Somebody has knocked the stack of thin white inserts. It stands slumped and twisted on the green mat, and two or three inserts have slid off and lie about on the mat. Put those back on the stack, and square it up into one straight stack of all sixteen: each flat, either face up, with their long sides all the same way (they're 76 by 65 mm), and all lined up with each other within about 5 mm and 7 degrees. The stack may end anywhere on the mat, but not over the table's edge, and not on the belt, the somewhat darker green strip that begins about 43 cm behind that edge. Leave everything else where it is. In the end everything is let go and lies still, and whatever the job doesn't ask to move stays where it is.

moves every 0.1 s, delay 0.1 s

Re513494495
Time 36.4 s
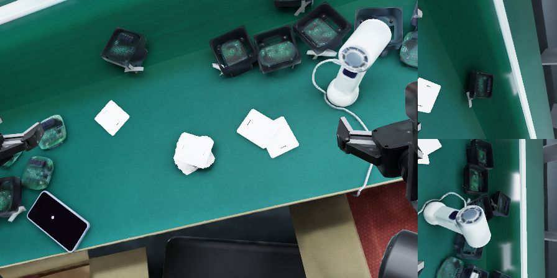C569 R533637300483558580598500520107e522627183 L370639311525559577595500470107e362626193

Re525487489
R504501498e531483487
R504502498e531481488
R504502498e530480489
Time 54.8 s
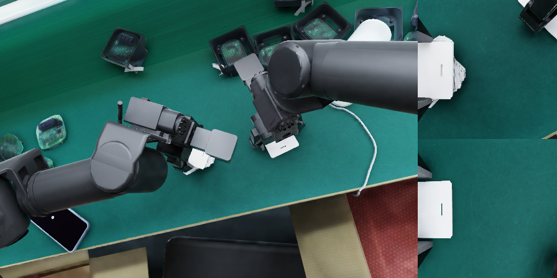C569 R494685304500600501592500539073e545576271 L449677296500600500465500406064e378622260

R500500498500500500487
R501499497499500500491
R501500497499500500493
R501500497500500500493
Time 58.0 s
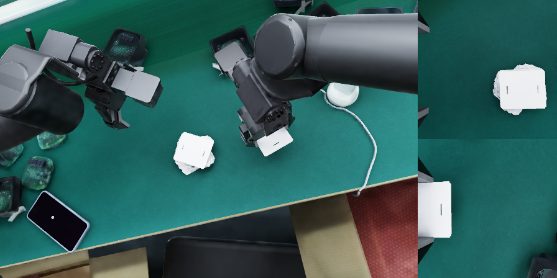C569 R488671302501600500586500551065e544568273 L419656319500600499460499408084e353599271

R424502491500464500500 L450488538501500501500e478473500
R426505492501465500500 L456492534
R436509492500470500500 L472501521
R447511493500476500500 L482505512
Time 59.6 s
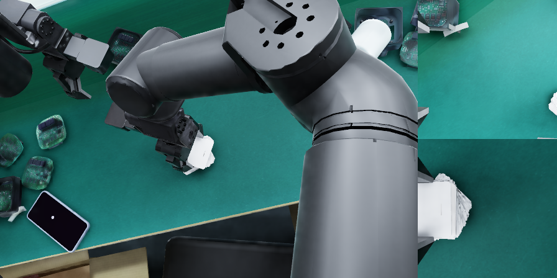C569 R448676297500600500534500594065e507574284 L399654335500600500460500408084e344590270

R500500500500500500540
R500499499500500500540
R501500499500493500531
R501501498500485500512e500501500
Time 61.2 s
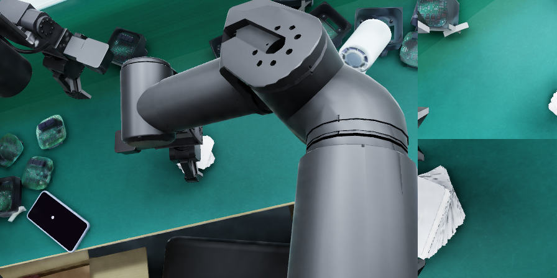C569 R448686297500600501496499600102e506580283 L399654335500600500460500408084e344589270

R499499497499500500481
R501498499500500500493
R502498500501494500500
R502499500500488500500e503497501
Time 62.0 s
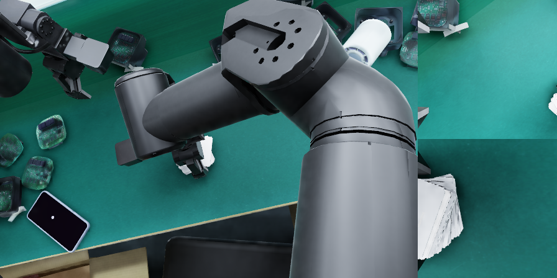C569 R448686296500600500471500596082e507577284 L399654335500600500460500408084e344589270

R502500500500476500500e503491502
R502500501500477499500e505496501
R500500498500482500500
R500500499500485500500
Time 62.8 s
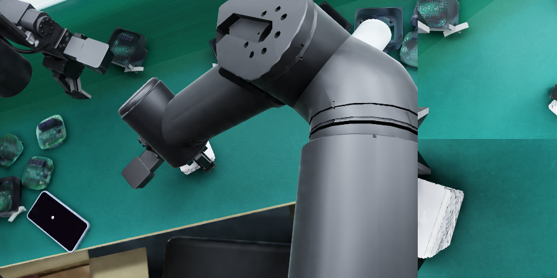C569 R448686297500600501434499575082e508573284 L399654335500600500460500408084e344589270

R496500496499519501500
R498499498500520501500
R499498499500513500488
R499496499499505500488
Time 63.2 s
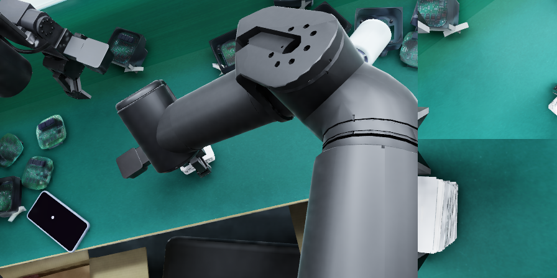C569 R448686296500600500455500589081e510580283 L399654335500600500460500408084e344589270

R498497500500503501492e506511496
R499499499500505501500e507515494
R498501496499509501500
R497501497499511500500
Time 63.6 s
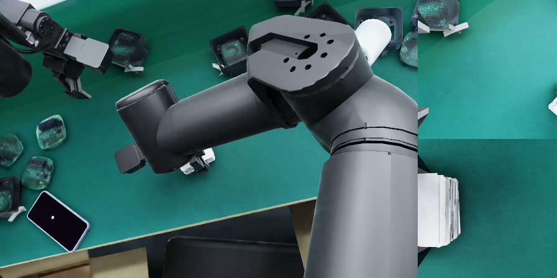C569 R448685297499600501461499592072e512583281 L399654335500600500460500408084e344589270

R499500499499512500500
R500500500500512500500
R500500500500508500500
R502500500500503500500
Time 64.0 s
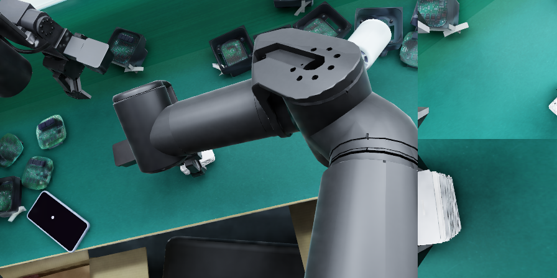C569 R448685296500600500475500597072e512587280 L399654335500600500460500408084e344589270

R503500502500496499500
R503500502501491499500
R503500502501486499500e503490503
R501500500500483500500
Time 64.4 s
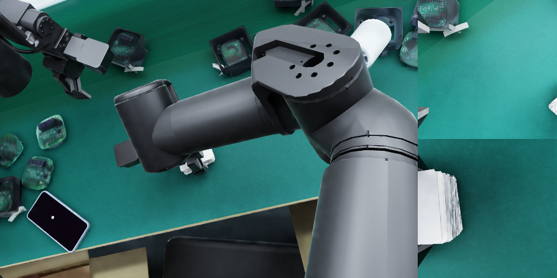C569 R448685297500600500468500595072e512586281 L399654335500600500460500408084e344589270

R501500499500484500500
R502500500500486499500
R501500500500492500500
R499500500e504505498
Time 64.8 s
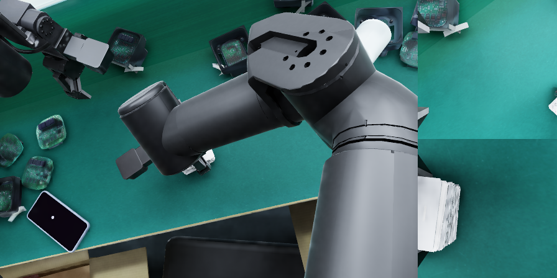C569 R448685296500600500450500586072e513582282 L399654335500600500460500408084e344589270

R498500499500504500505e504512496
R498500497499508500505
R499500498499510501500
R500499501500510500500
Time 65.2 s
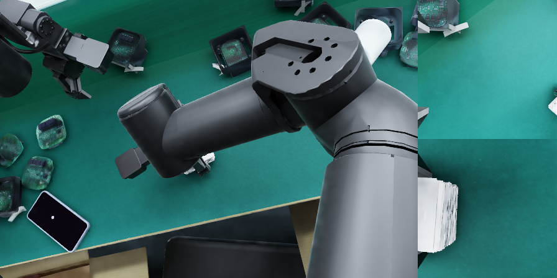C569 R448685296500600500453500588075e513584281 L399654335500600500460500408084e344589270

R501500501500506500482
R499500500501502500482
R499500500501501500486
R500501499500501500493
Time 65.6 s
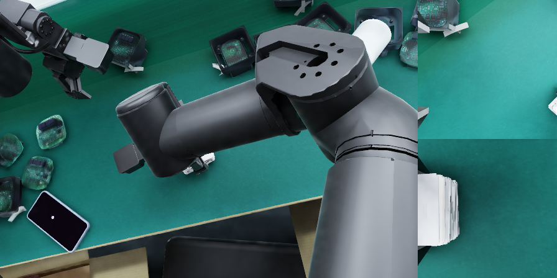C569 R448685297500600500460500592066e513586280 L399654335500600500460500408084e344589270

R500501499500500500493
R500501499500500500493
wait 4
R500501499500500500515
R501501499500500500515
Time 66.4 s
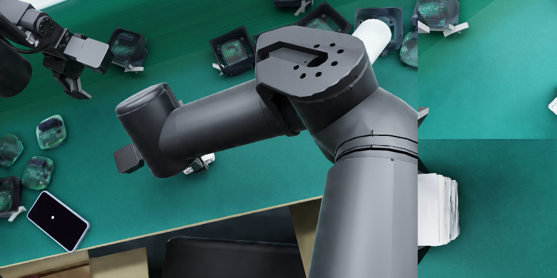C569 R448685297500600500461500592067e513586280 L399654335500600500460500408084e344589270

R501497499500500500512
R500492501
R499480501
R500471501
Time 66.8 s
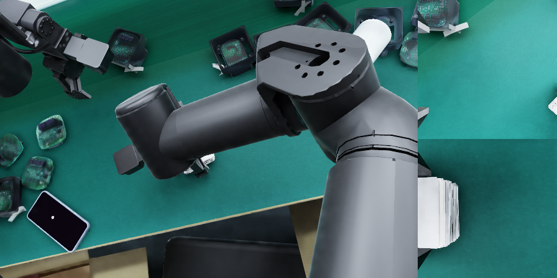C569 R448683296500600500460500592079e514585281 L399654335500600500460500408084e344589270

R499475502500493501519
R499483502500486500519
R502490503501473499514
R502493503501463500500e506473505
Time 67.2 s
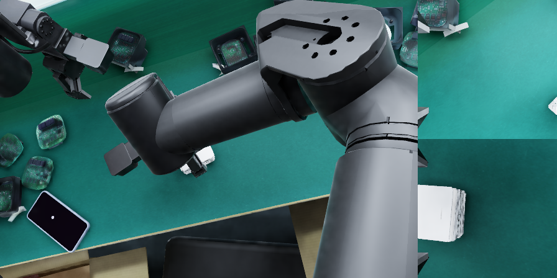C569 R447675296499600499447500585097e516578283 L399654335500600500460500408084e344589270

R505497502501460499500e505477503
R505500502501460499500
R505501505501460499500
R504501505501460499500
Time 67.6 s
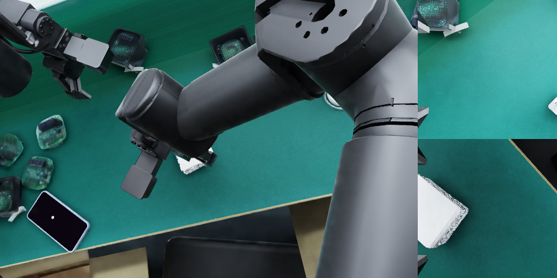C569 R447674295498600499409499541099e516568284 L399654335500600500460500408084e344589270

R503502505502461499500
R502502505502461499500e490500501
R501502504501466499500e493506500
R499503503500473500500
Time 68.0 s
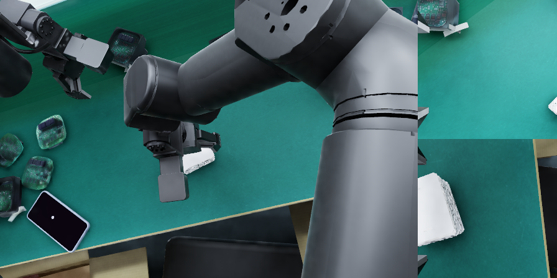C569 R449675296500600500401500485099e512565285 L399654335500600500460500408084e344589270

R497502502500482500500
R499500502501489500500
R500500503501495500500e505510499
R500500502e507511498
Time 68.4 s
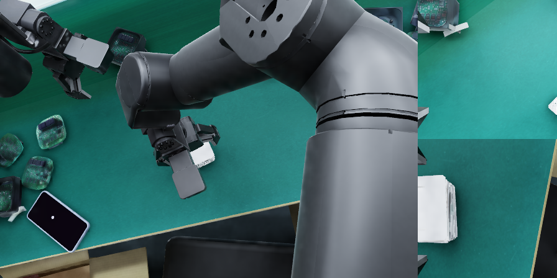C569 R448676296500600500408500461099e509565285 L399654335500600500460500408084e344589270

R498500501
R499499501
R500499502
hold
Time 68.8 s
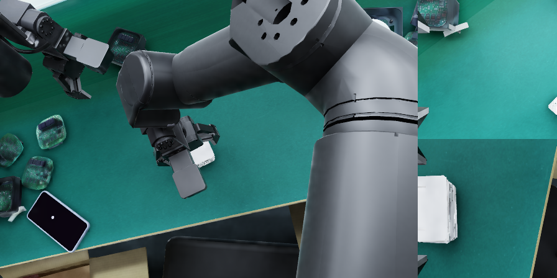C569 R448676296500600499408500461099e510568285 L399654335500600500460500408084e344589270

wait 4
R498505500
R496510501
R495511500
R497509499e504520496
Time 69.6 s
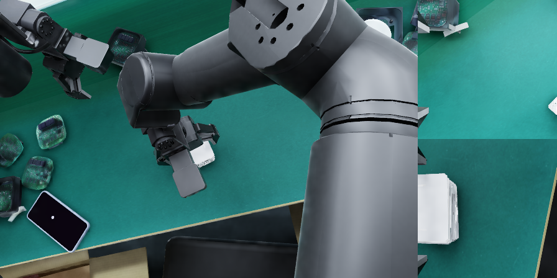C569 R447678297500600500408500461099e510570285 L399654335500600500460500408084e344589270

R498512499e506524495
R498517498
R499516498
R499513499
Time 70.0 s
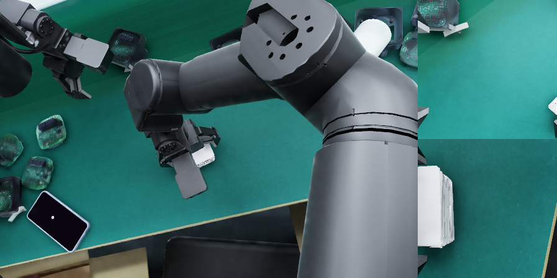C569 R447683297500600500408500461099e510577283 L399654335500600500460500408084e344589270

R499508499e502515496
R499504500e505515495
R498502499499502501470
R499500500500501501470
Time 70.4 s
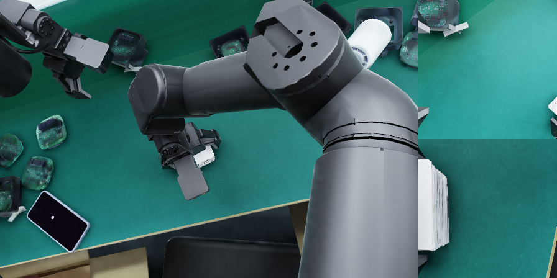C569 R447686296500600500408500461096e510581282 L399654335500600500460500408084e344589270

R500500500500500500477
R499501499500500500493
R500501499500500500493
R500501499500500500493
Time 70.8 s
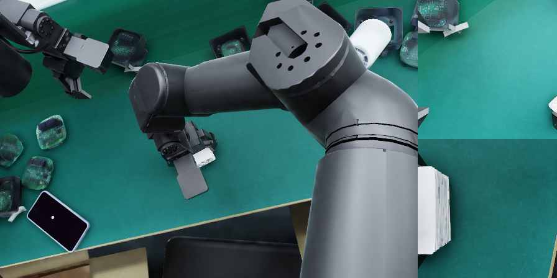C569 R447686297500600500408500462077e511582282 L399654335500600500460500408084e344589270

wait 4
R500501499500500500515
R500501499500500500515
R500497499500500500512
R499492500e506504498
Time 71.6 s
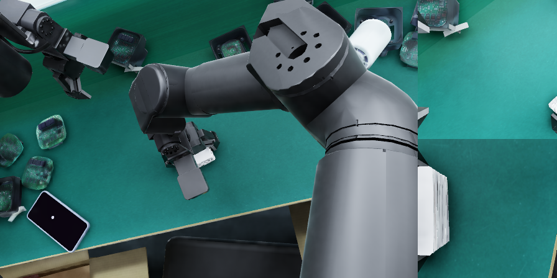C569 R447686297500600500408500462087e511582282 L399654335500600500460500408084e344589270

R500479500e511498499
R499468500
R502465500
R507467502
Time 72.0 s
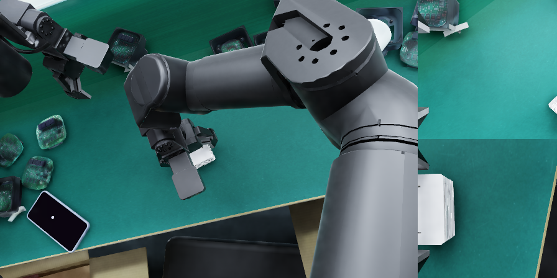C569 R447678296500600500408500462091e515580282 L399654335500600500460500408084e344589270

R518467500
R525465499
R521473500
R513483501
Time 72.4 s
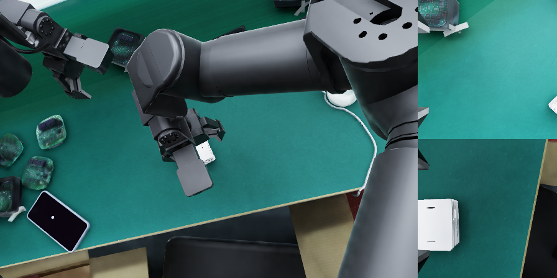C569 R454665296500600500408500462091e524573282 L399654335500600500460500408084e344589270

R506492500
R502497500
hold
hold
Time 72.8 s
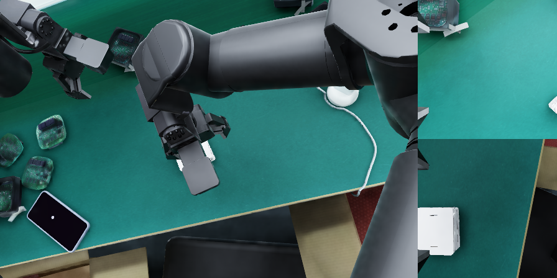C569 R457663296500600500408500462091e527570281 L399654335500600500460500408084e344589270

hold
hold
hold
hold
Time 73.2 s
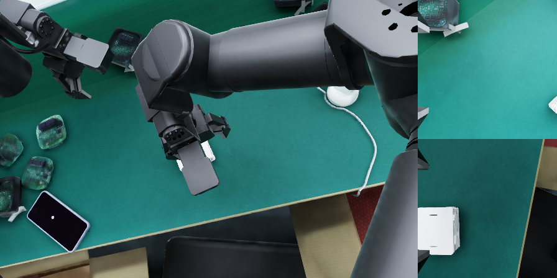C569 R457663296500600500408500462091e527570281 L399654335500600500460500408084e344589270

hold
hold
hold
hold
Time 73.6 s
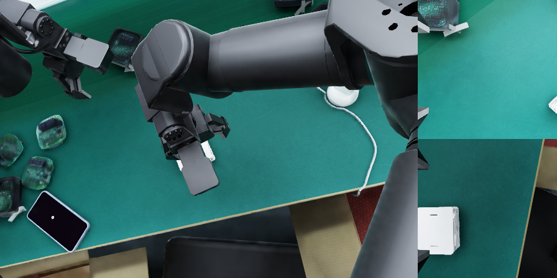C569 R456663296500600500408500462091e527570281 L399654335500600500460500408084e344589270

hold
hold
hold
hold
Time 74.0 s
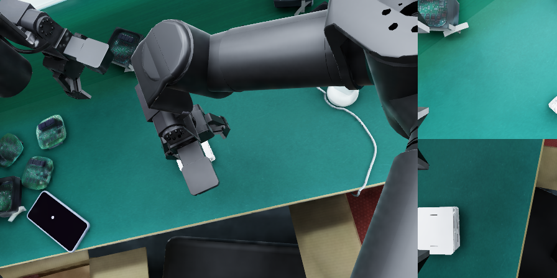C569 R456662296500600500408500462091e527570281 L399654335500600500460500408084e344589270

done
